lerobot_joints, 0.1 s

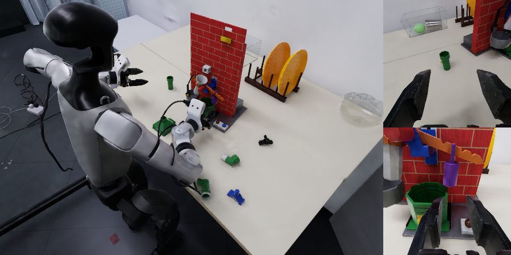R joints -41 -40 71 0 49 -17 -48, 367 -49 73, 97 24 -8, 24 -97 2, 28. L joints 41 85 2 -30 -57 -22 17, 261 231 120, 95 -19 -25, -23 -96 -14, 59. Camera -118 -534 683, 44 54 -72, 77 -64 0
{"right_j1.pos": -41.1, "right_j2.pos": -40.0, "right_j3.pos": 70.6, "right_j4.pos": -0.1, "right_j5.pos": 49.0, "right_j6.pos": -17.3, "right_j7.pos": -48.1, "right_grip.pos": 33, "left_j1.pos": 40.6, "left_j2.pos": 84.8, "left_j3.pos": 1.7, "left_j4.pos": -30.0, "left_j5.pos": -57.3, "left_j6.pos": -22.2, "left_j7.pos": 16.8, "left_grip.pos": 69}

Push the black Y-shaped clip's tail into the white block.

{"right_j1.pos": -38.7, "right_j2.pos": -47.7, "right_j3.pos": 70.7, "right_j4.pos": -16.0, "right_j5.pos": 47.0, "right_j6.pos": -14.5, "right_j7.pos": -57.8, "right_grip.pos": 41, "left_j1.pos": 40.6, "left_j2.pos": 84.8, "left_j3.pos": 1.7, "left_j4.pos": -30.0, "left_j5.pos": -57.3, "left_j6.pos": -22.2, "left_j7.pos": 16.8, "left_grip.pos": 70}
